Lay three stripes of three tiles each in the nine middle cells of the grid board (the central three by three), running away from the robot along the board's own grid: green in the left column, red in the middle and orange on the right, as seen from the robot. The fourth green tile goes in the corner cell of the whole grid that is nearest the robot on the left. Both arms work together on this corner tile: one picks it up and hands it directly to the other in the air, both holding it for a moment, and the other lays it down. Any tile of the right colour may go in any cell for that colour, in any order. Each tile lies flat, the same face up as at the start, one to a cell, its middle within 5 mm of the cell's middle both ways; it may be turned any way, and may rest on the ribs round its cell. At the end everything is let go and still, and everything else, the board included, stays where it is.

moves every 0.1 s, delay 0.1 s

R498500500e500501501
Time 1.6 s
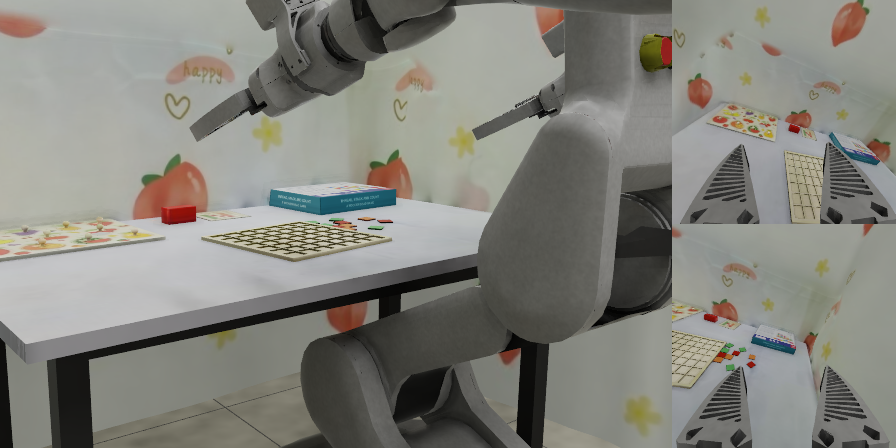C510 R565513559443536574568470567119e629476412 L464509484446534577569466563119e552470344

R492499502499500504500e500505503
R484498504498501508500e500511507
R476498506498501510500e499517510
R466497506497500513500e498522515
R458496507495499516500e497528519
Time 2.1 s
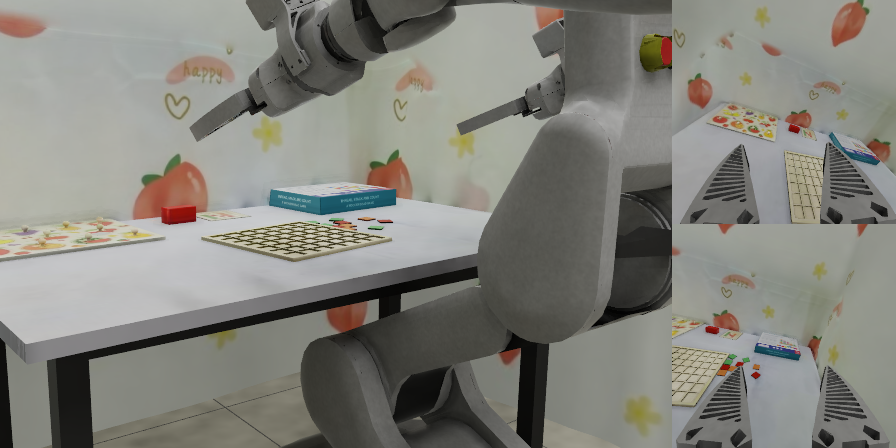C510 R556512561439530574572482567119e629481416 L464509484446534577569466563119e552470344

R449496506494498517500e496532524
R441496504493497518500e494534529
R434497500491495518500e493535533
R427497496490493516500e490537539
R422498491489491514500e488537544
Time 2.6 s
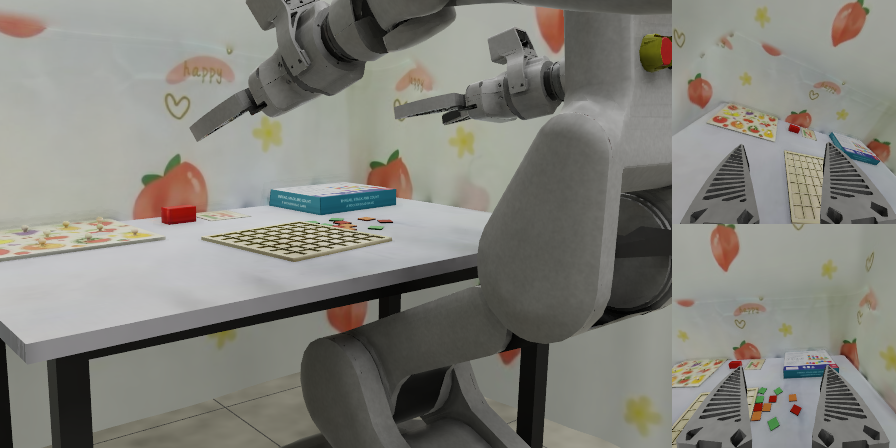C510 R525511561427520565568516571119e625496431 L464509484446534577569466563119e552470344

R418499484489489511500e485535550
R416501478489486508500e483533554
R418503472490484504500e481529559
R422507468491484500500e479525563
R429512465493483496500e478519566
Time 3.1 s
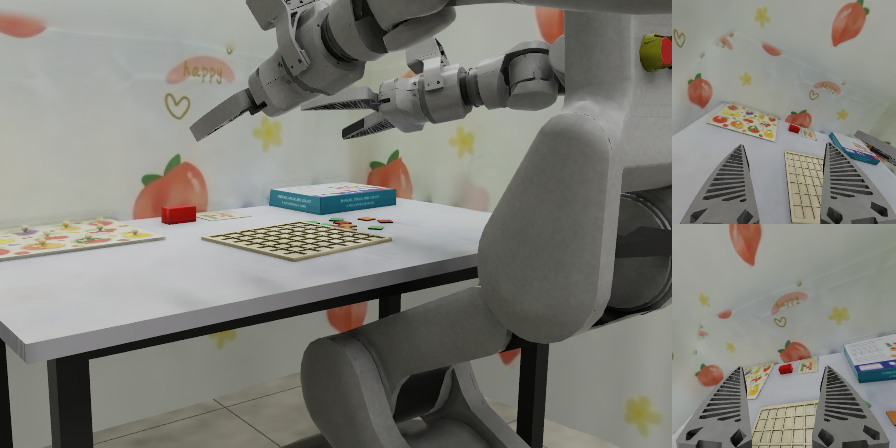C510 R483513547411522541546541578119e617511457 L464509484446534577569466563119e552470344

R439517466495482493500e477513569
R452522471498483489500e477507570
R464526477500485486500e476500571
R476529487503486484500e477494570
R489530499505488482500e477487569
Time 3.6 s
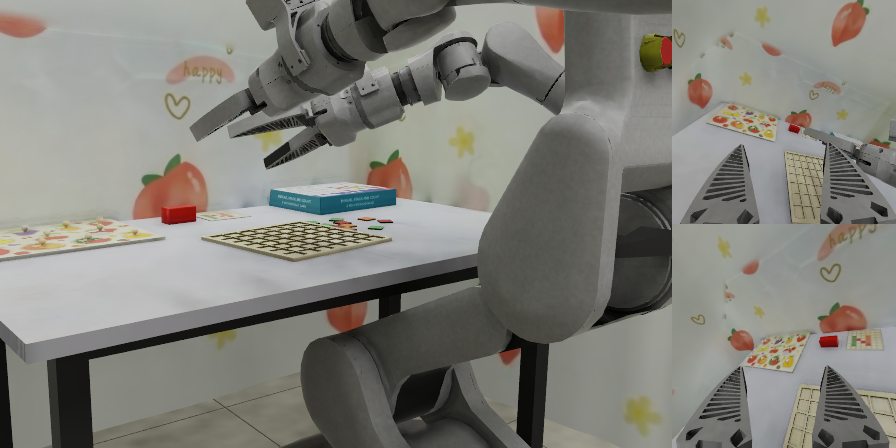C510 R460527530410542512530540587119e607513489 L464509484446534577569466563119e552470344

R500529511506490481500e478481567
R508524523507491481500e480476564
R516519534508493482500e483472559
R521512542509496483500e486469554
R525507546509497483500e488468549
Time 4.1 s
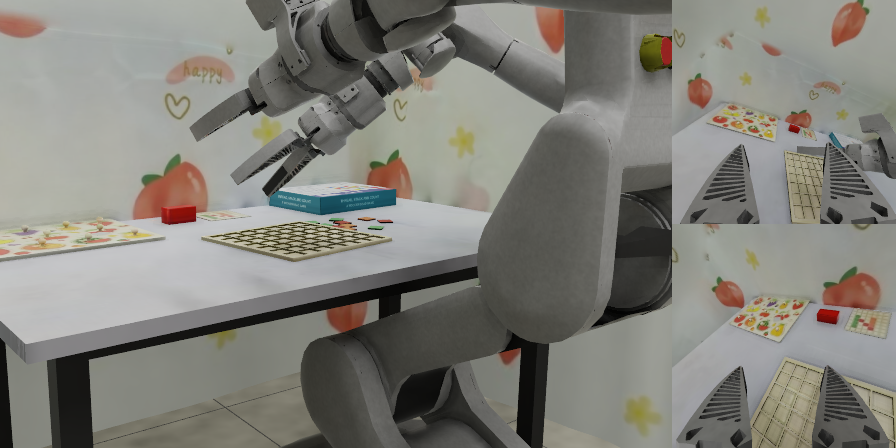C510 R466540537427568504526523594119e598503518 L464509484446534577569466563119e552470344

R527500550509498485500e490466544
R527493551508499487500e493467538
R527490548507500489500e495469533
R524487543506501491500e497472527
R521487537505501492500e498475522
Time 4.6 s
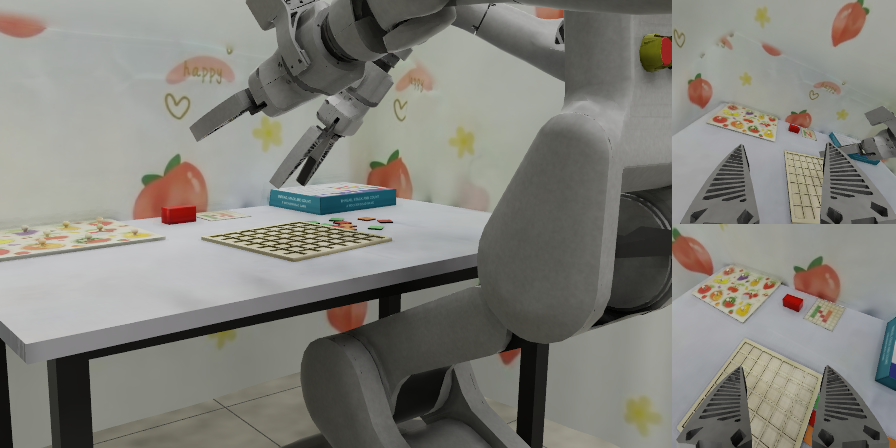C510 R479539558444582511528506596119e595489536 L464509484446534577569466563119e552470344

R517487531504501494500e498479517
R513489523503501496500e499485512
R508493513502501498500e500491507
R504497506e500496503
R501499502
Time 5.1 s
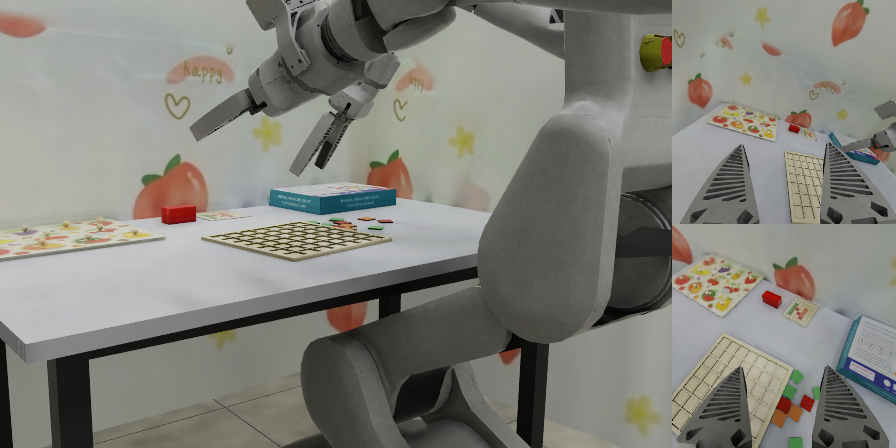C510 R485535567450585515529500596119e595482543 L464509484446534577569466563119e552470344

R500500501
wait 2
Re507490509
Re514480518
R499493505e516472521
R499494505e516469521
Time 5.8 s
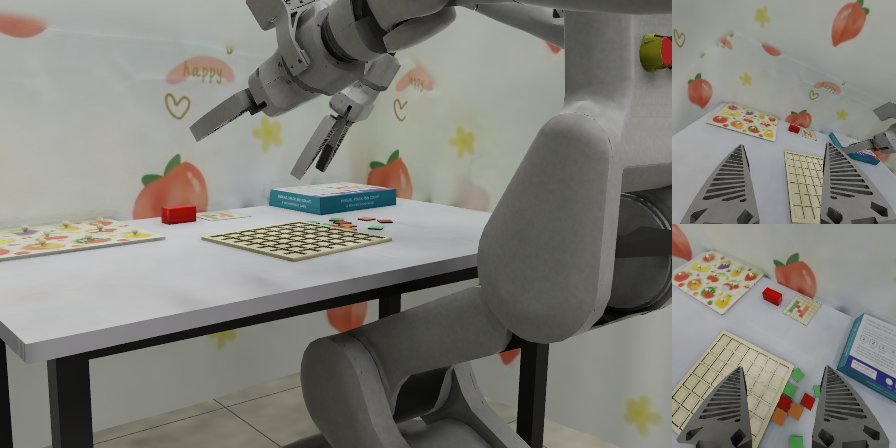C510 R485536566450585515529500596119e598476546 L464509484446534577569466563119e552470344

R500496504e516465521
R501496505e516461521
R502498505e516458520
R503499505e514455519
R503499505e512453517
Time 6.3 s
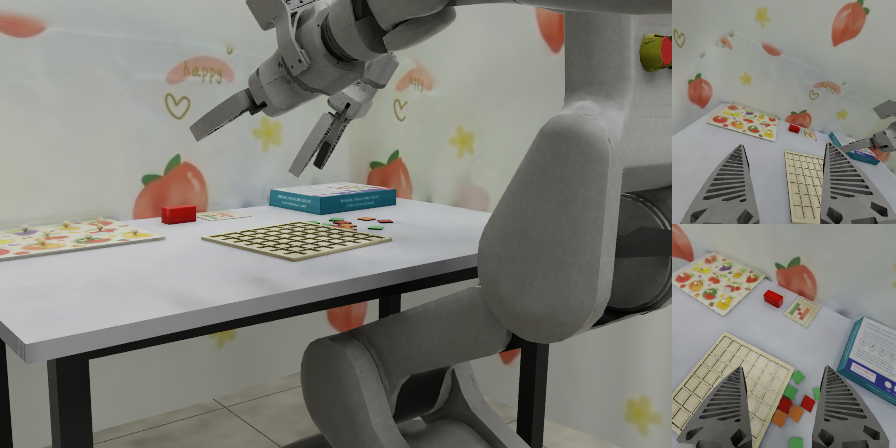C510 R484534566450585515528500596119e603464554 L464509484446534577569466563119e552470344

R505502504e511449515
R505503504e508445514
R504500506e506440512
R505500508e504437510
R506500510e502434508
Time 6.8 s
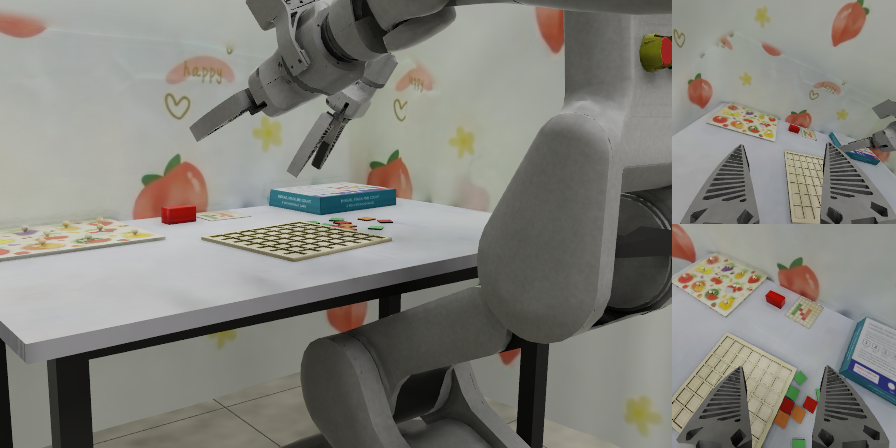C510 R483535564450585514527500596119e604449557 L464509484446534577569466563119e552470344

R508500513e500431505
R509499516501503500500e498428503
R511499519501503500500e495427499
R512498523502504500500e493426496
R513497527502505500500e491426493
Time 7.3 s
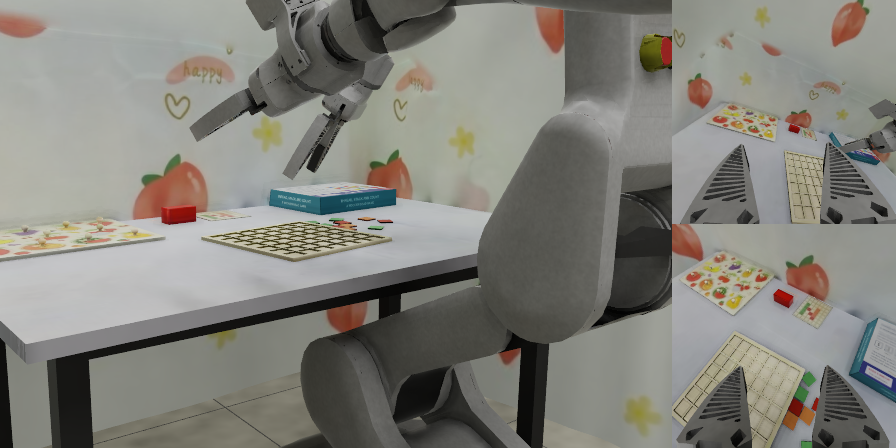C510 R481536560450586511525502597119e601434559 L464509484446534577569466563119e552470344

R514495531502505501500e493434492
R514494535503506501500
R514492537504506501500
R518499533502506500500e506472496
R520503531501506500500e506474497
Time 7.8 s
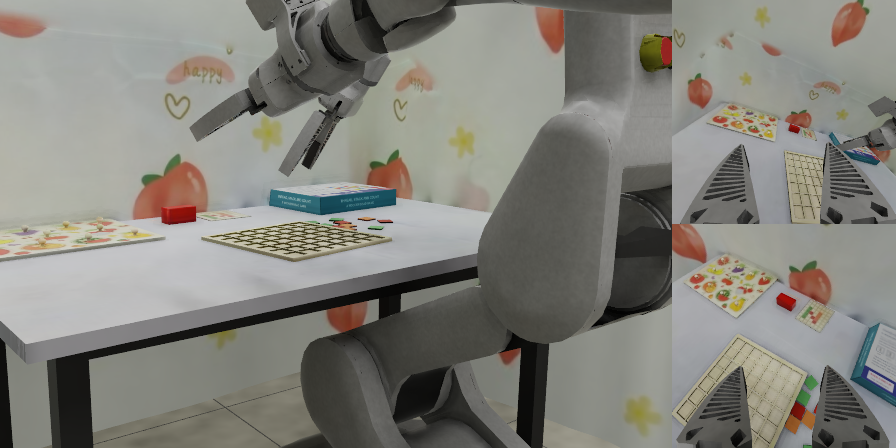C510 R481536559450586511524501597119e597422557 L464509484446534577569466563119e552470344

R516497533502506501500
R518499534502506500500
R520500534502506500500
R517502525501505500500
R516506517500504499500
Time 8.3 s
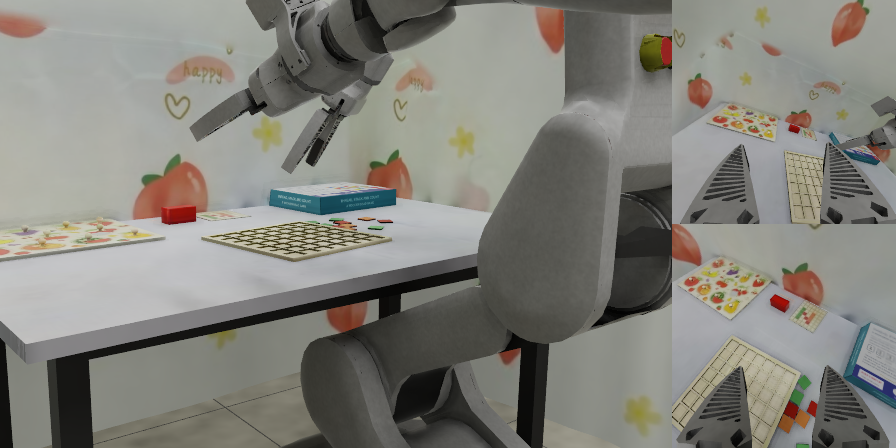C510 R482533565449585514527500596119e597418557 L464509484446534577569466563119e552470344

R511506510
R507504507
R504503504
R503502502
R502501502
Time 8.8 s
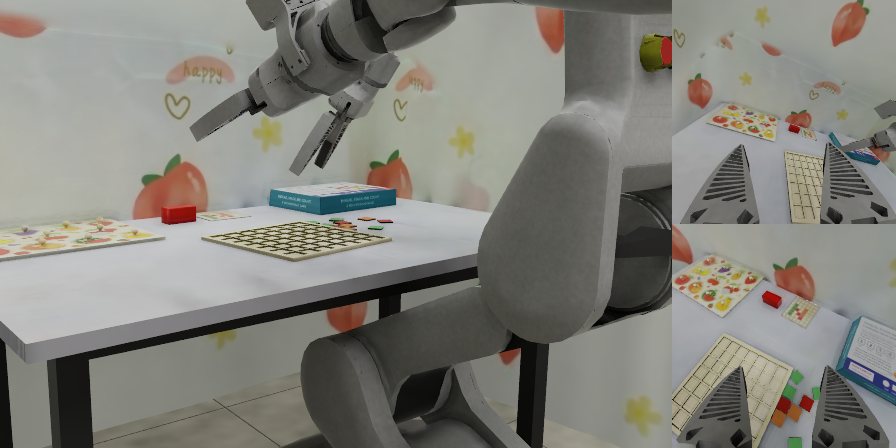C510 R484535567450585515529500596119e598417557 L464509484446534577569466563119e552470344

hold
hold
hold
R507506506498507496460
R514511511496513493460
R520517514497513492460
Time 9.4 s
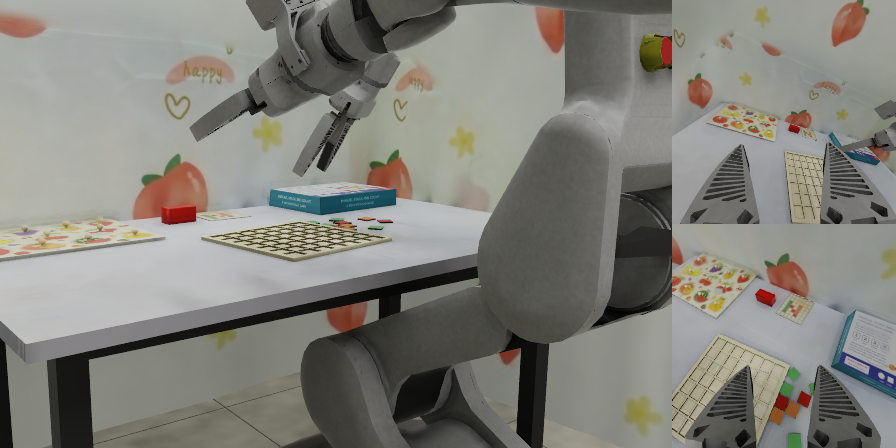C510 R487536570455588517539502592074e598417557 L464509484446534577569466563119e552470344

R525521516497511493460
R526521516497510494464
R527522517497511494488
R528523517497511494500
R527522517497510494500
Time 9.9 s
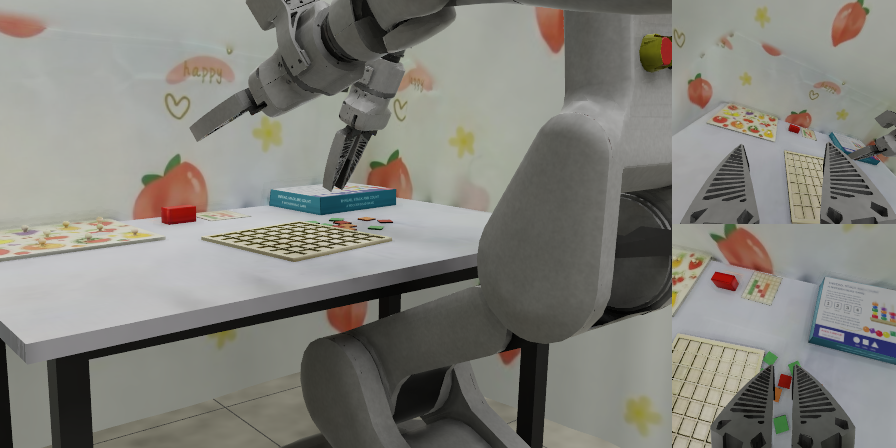C510 R499545579467592520557502582028e597420557 L464509484446534577569466563119e552470344

R517514509498506496500
R514512507498505496500
R516513508498506496500
R516514508499505496500
R514512505499504497500
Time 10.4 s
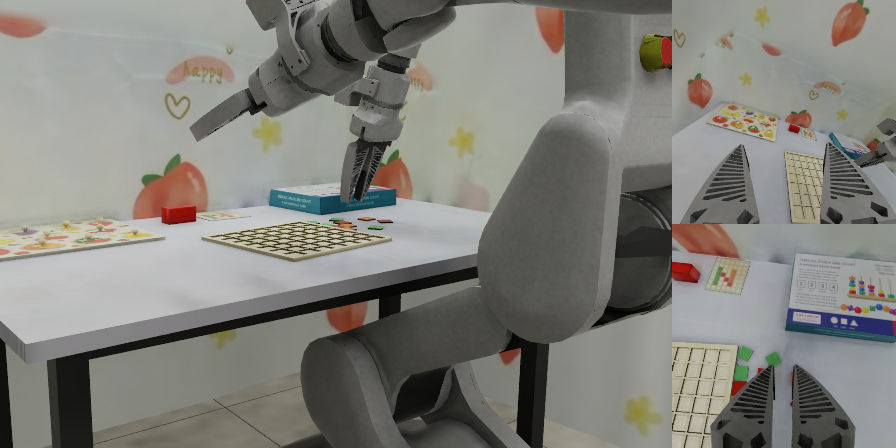C510 R506550584475595521566501575028e596424557 L464509484446534577569466563119e552470344

R512510504498503497500
R510508503498503497500
R508507502499502498500
R507507501500501498500
R507507501499502498500
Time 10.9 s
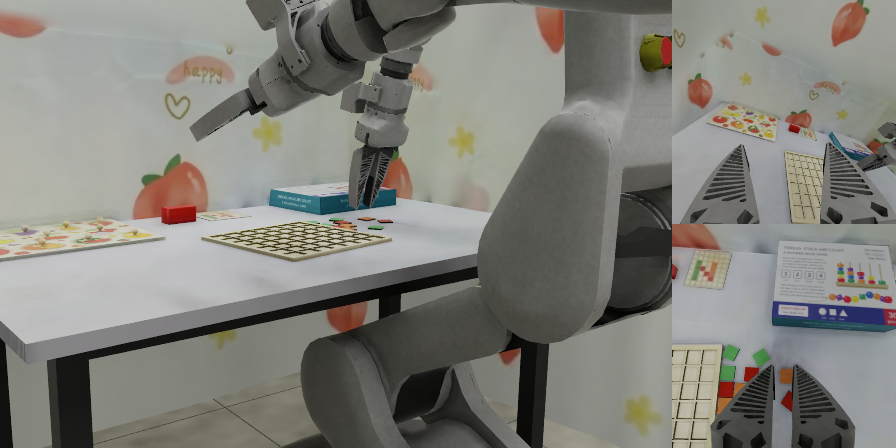C510 R510553586479596520569500572028e596425558 L464509484446534577569466563119e552470344

R505507500
R504508499
R503508498
R502506498
R501504498
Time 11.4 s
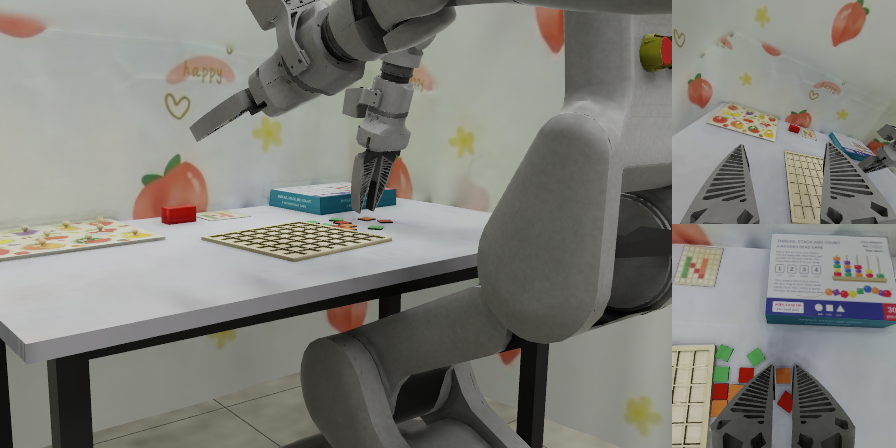C510 R511555587480596520571500571028e596427558 L464509484446534577569466563119e552470344

R501503498
R501503498
R502503498
R501502498
hold
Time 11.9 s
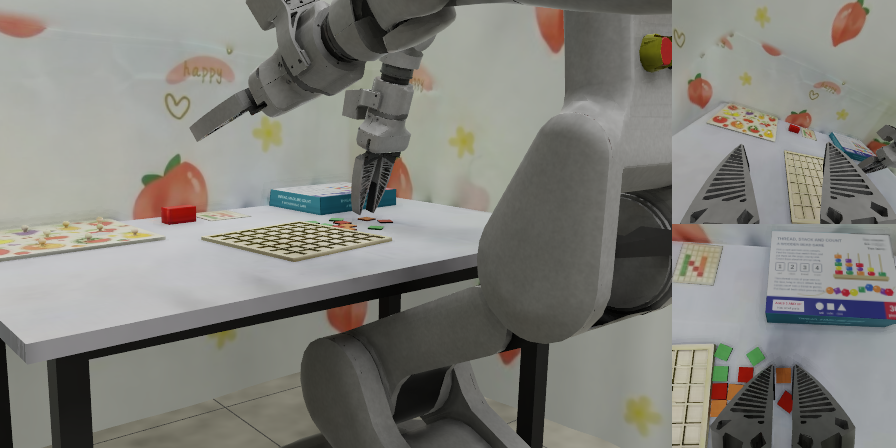C510 R511556587480596520570500571028e595427558 L464509484446534577569466563119e552470344

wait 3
R500502499
R500504499
R500505500
R499504501
R499503502
R499502502
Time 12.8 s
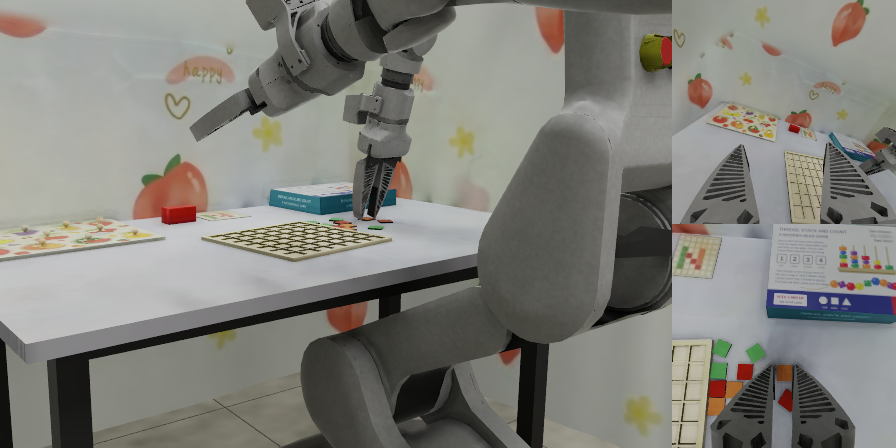C510 R511558586480596519570500571028e595428558 L464509484446534577569466563119e552470344

R499501503
R499501503
R499500503
R499500503
R499501502
R499501503
R499500503
R499500503
R499501503
R499501503
R499500503
R499500503
R499501503
R499501502501500501486
R499500503501500501486
R500500500500500500493
R500500500
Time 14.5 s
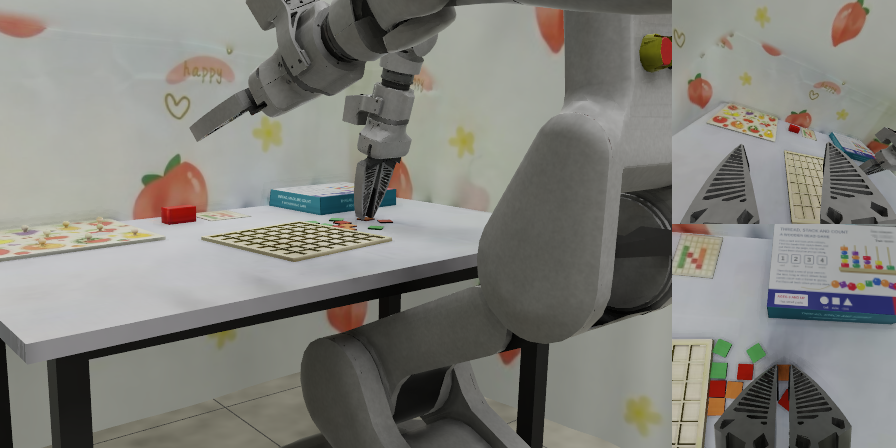C510 R511558586480596520570500572016e595428558 L464509484446534577569466563119e552470344

hold
hold
hold
hold
R500494499
R500487500
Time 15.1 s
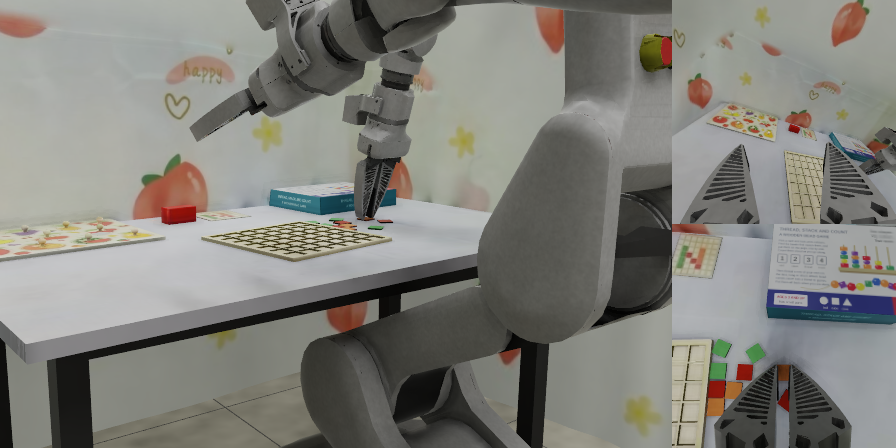C510 R511558585481596519570500572016e595428557 L464509484446534577569466563119e552470344

R493487493
R486489486
R480493478
R476493475
R475495472501499501500
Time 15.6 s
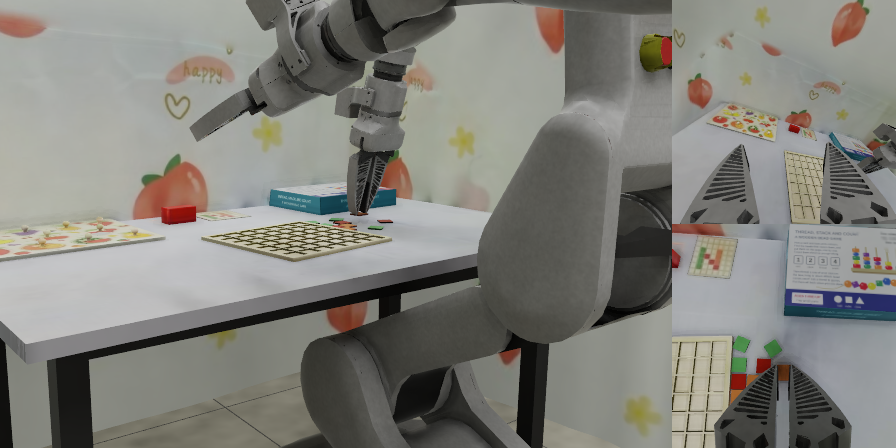C510 R505554577481596519570500571016e592427557 L464509484446534577569466563119e552470344

R485498483
R486499482e495508499
R481498477e491511498
R480501471
R488501482
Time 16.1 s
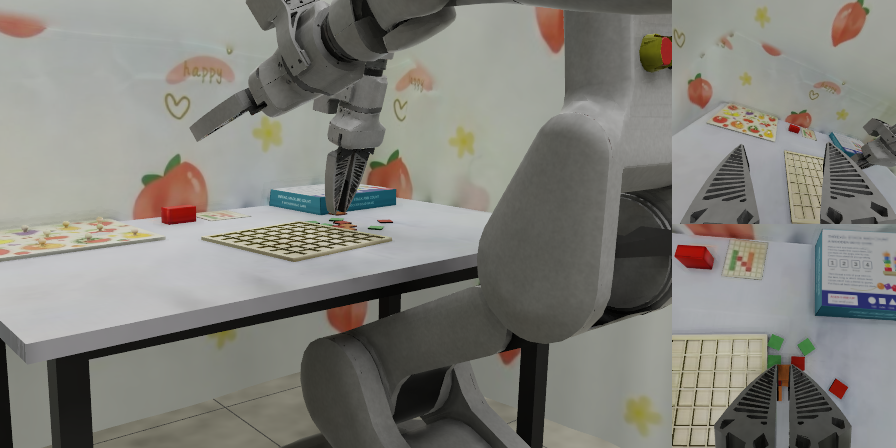C510 R496553565480596519569500572016e585429555 L464509484446534577569466563119e552470344

R486501482501500501500
R481500476
R478500470
R486501482e490510496
R488501487e492511497
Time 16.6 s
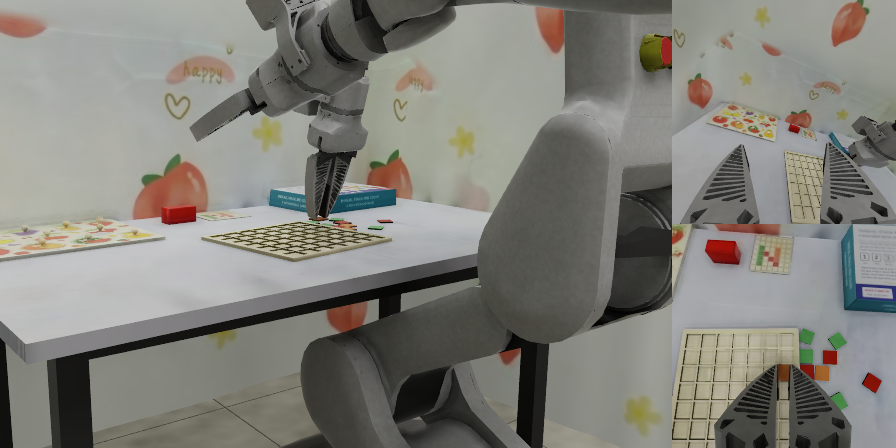C510 R488553554479596519569500572016e579431552 L464509484446534577569466563119e552470344

R489503487
R488502486
R489501489
R491500492
R492500493
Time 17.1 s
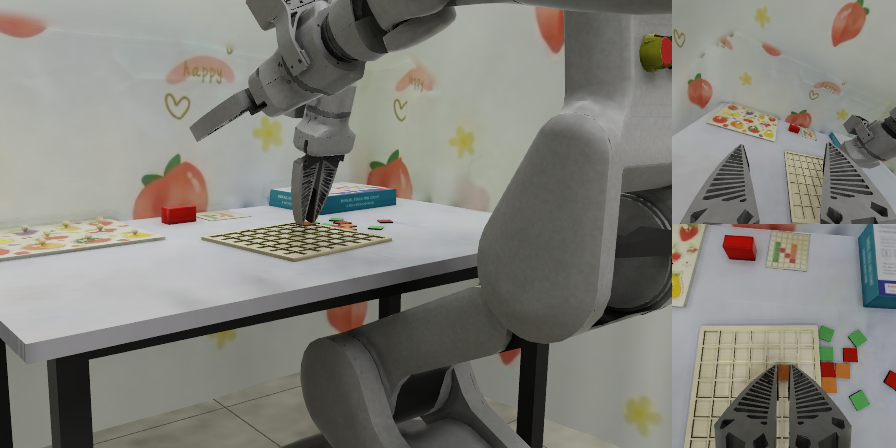C510 R484554548480596519569500572016e574434550 L464509484446534577569466563119e552470344

R494500495
R495499496
R495499497
R495499498
R497501500
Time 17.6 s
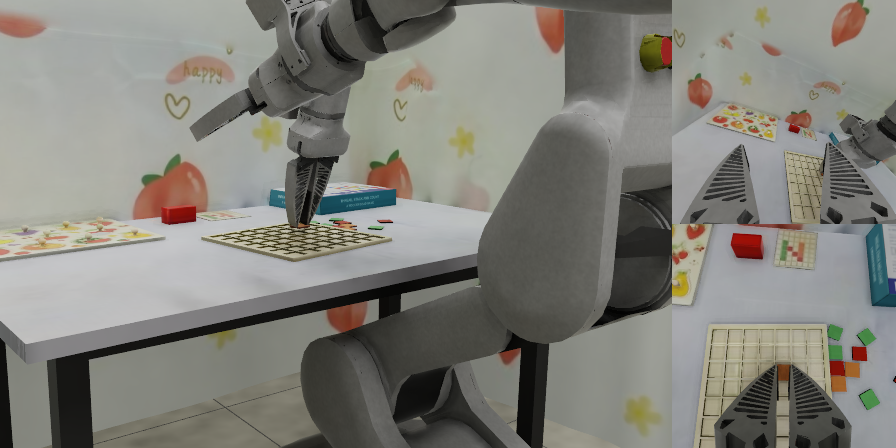C510 R482554545480596519569500573016e572435549 L464509484446534577569466563119e552470344

R498503501
R498503502
R498501502
R498500502
R498500503
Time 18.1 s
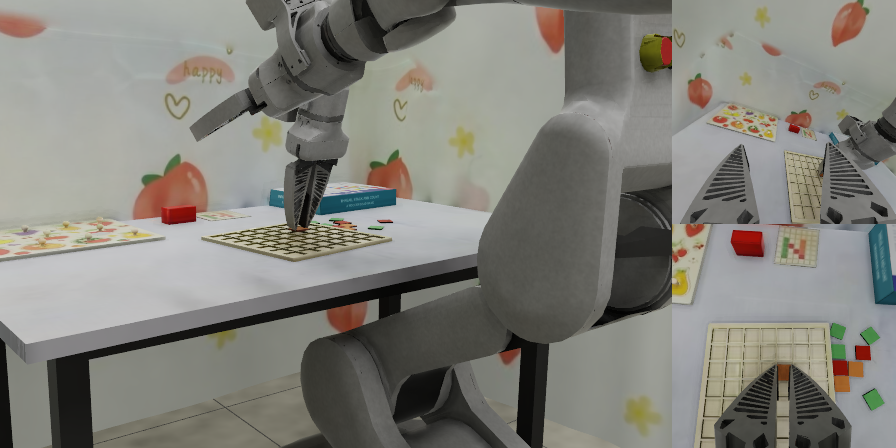C510 R482555544480596519569500572016e572436549 L464509484446534577569466563119e552470344

R499500503
R499499503
R499499502
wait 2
R499500501
R499501502
R500501502500500501507
R501501500500500501507
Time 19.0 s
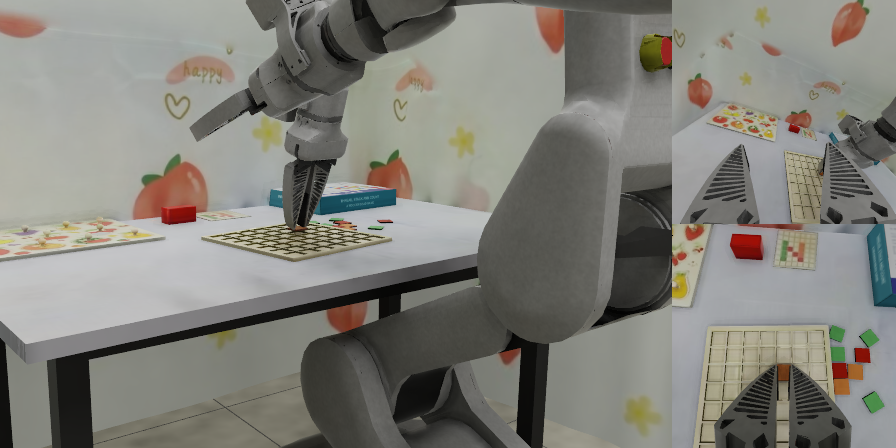C510 R481555546479596520569500572018e572436549 L464509484446534577569466563119e552470344

R501501499500500500505
hold
hold
hold
R500496500500500500507
R500493500500500500507
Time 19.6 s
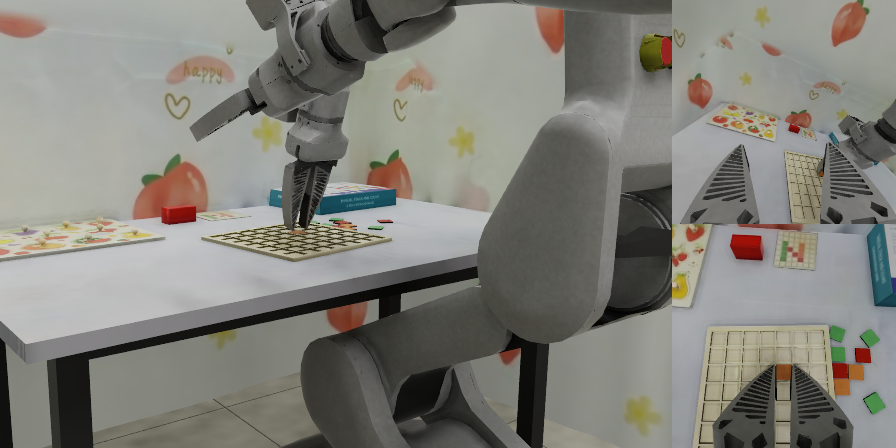C510 R481555546479596520569501572025e573436549 L464509484446534577569466563119e552470344

R505492508500501499500
R509493515499502499500
R514495525499502499500
R518497531499502499500
R516496531
